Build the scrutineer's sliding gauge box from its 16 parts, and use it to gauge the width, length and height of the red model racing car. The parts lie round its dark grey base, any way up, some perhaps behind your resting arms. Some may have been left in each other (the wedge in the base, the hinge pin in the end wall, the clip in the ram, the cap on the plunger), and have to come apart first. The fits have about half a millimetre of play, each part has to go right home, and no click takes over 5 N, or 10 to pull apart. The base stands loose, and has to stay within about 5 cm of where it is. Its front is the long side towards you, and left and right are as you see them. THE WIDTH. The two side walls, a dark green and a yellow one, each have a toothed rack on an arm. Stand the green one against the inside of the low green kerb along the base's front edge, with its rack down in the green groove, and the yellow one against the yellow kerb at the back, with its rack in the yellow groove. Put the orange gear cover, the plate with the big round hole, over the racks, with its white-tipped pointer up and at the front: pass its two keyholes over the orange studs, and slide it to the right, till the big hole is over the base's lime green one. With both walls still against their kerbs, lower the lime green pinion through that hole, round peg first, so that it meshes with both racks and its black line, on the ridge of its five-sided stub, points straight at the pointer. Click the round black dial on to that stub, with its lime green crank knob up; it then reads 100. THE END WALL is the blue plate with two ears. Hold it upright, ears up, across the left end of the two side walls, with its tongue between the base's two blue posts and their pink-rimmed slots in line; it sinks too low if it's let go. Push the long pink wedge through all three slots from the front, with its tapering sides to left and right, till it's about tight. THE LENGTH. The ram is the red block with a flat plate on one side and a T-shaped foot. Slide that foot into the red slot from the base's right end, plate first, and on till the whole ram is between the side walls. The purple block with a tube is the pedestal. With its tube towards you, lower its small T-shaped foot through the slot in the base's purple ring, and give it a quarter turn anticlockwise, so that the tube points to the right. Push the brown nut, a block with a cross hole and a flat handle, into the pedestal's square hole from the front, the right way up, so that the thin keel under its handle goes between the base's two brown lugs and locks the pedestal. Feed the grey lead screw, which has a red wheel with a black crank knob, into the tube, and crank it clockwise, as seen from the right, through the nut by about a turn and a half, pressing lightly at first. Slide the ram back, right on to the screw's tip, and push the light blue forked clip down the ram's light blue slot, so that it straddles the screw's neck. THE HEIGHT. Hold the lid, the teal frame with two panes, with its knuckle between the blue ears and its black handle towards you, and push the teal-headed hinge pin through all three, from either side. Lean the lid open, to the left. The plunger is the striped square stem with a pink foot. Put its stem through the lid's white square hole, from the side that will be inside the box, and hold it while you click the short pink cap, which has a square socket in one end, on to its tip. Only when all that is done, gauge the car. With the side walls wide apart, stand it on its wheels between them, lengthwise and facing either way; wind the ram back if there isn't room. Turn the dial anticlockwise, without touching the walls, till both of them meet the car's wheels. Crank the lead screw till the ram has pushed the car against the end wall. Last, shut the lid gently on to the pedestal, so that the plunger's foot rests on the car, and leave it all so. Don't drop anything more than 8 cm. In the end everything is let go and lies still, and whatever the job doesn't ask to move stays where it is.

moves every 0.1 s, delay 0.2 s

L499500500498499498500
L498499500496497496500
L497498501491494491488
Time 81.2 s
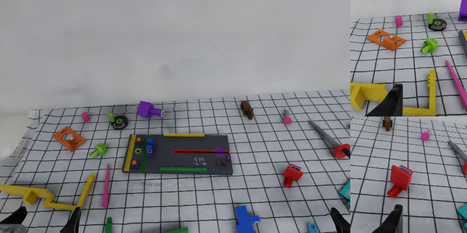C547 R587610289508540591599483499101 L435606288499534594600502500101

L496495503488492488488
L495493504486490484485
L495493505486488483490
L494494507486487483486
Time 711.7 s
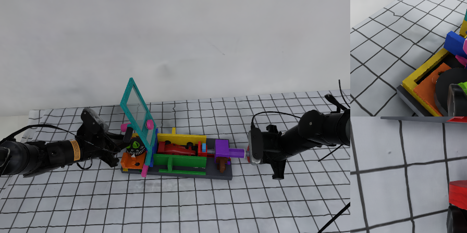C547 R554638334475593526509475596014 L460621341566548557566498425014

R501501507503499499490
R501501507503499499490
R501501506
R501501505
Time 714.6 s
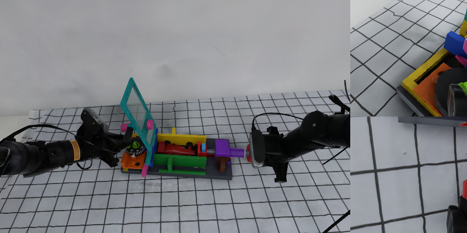C547 R554637333476593528508473596014 L460621341566548557566498425014

hold
R500499501500500500517 L500500500500499500518
R500500501500500500517 L500500500500499500518
R500500501500500500513 L500500500500500500513
R504502501 L501497501
R504502501 L501496502
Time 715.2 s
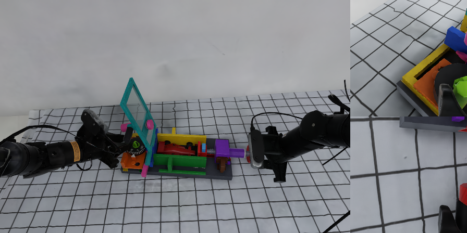C547 R553636333475593528506472596029 L460622341565550557567498425029

R503502501 L502495502
R504499499 L499494500
R505495498 L496492497
R508485495 L490488491
R510476493 L485484485
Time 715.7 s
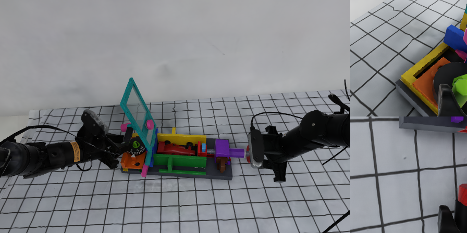C547 R553636333475593528507473596029 L460622341566550557566498425029

R514471490499505503500 L485470486504499500500
R518471488498510505500 L488458490507498500500
R518476488497513508510 L495451495510497500507
R516482487496514510510 L501450498512497500507
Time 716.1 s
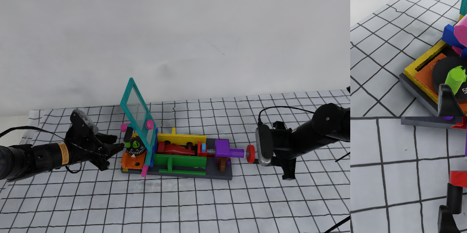C547 R557627331474592529509472596029 L455615337565548559567501426029

R514486487496514511505 L504451499512497500500
R509492490497510508500 L503466499508497500500
R508491490497510508506 L503465499508496499500
R508489490498510509506 L504461498510496499500
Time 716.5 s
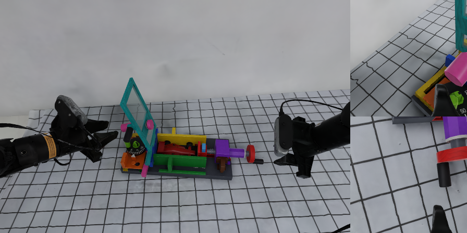C547 R562620328469590531527477594040 L455600337562541567569511429036

R510486489498512511500 L504454497512496499500
R507491491498509508500 L503466497508496499500
R506489491499509509506 L504466495507496498500
R507487490499511510506 L505462494508495497500
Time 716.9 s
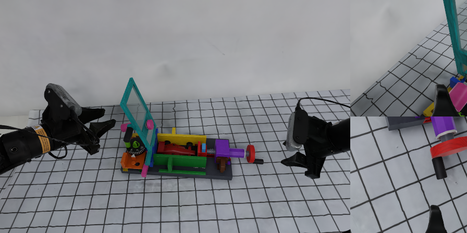C547 R565616326465587534538480591044 L456589336561534572571518432036

R507485489499512512500 L505460493509495496500
R507480488500513514507 L507458491508493492500
R508476488501515517507 L509457489506492488500
R508472488504516518507 L510461488502491483500
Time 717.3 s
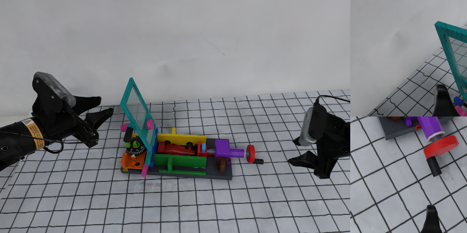C547 R568611323460583538550485585052 L458579334559525577574522436036

R507470488505516519500 L509465489499490480500
R506468489507515519500 L508471489496490477500
R505467490508515519500 L506474488495491476500
R505466491509514518500 L505477487495492475500
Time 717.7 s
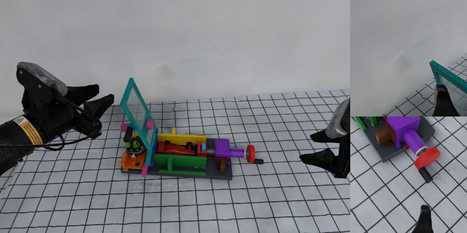C547 R571601320453572551567491573059 L462567331555514582582508444036

R504465491510513518500 L504479486494492475500
R503472493509510515500 L503480485494493475500
R501478495507508511500 L502482485493494475500
R500488497504504507500 L501485485493495475500
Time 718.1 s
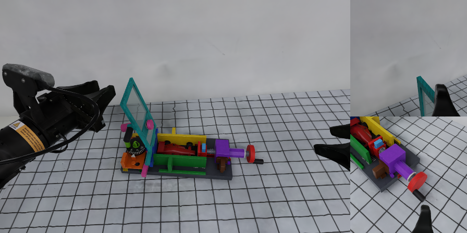C547 R573589317451556567579497561059 L464560326550505586585480452036

R500495498502502504500 L501487484492495476500
R499500499500501503500 L500497487490496478500
R499501499 L500507489488496479500
L500523493485496483500
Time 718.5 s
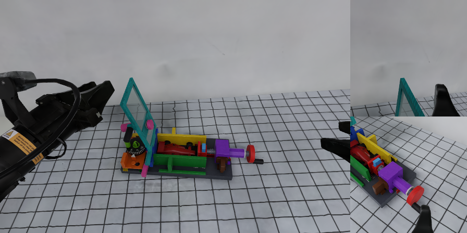C547 R574586317451552569581498559059 L465557322547501588580458458036

L500534496483496486500
L499527498487497491500
L499530498488498494500
L500535498486498495500
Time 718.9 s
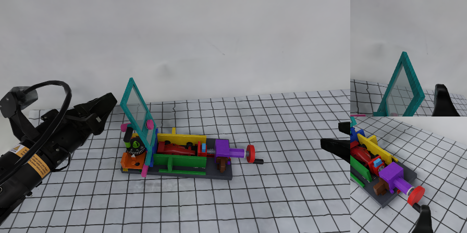C547 R574587316450552569581499558059 L465567320544509589573439470036

L501540498485498495500
L500539497485498496500
L500536497487498497500
L500530496489498497500
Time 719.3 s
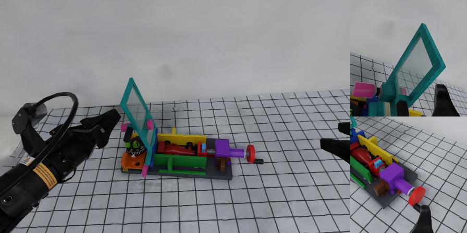C547 R573587316450552570581500558059 L465576319543518588571433479036

L500525497491498498500
L499520497492498499500
L499516498494499499500
L500513498495499499500
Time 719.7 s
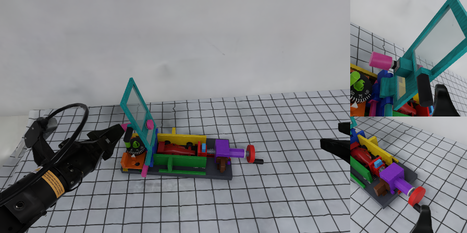C547 R574587316450552570581500558059 L465584318542526587569429488036

L500512498495500500500
L500511498496500500500
L500512498496499500500
L499512498496499500500
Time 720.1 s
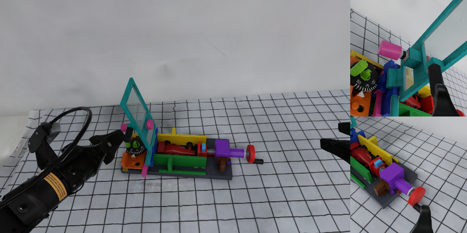C547 R574587316450552570581500558059 L465587318542530585568427491036

L499510498497499500500
L500506499
L500504499
L500503500
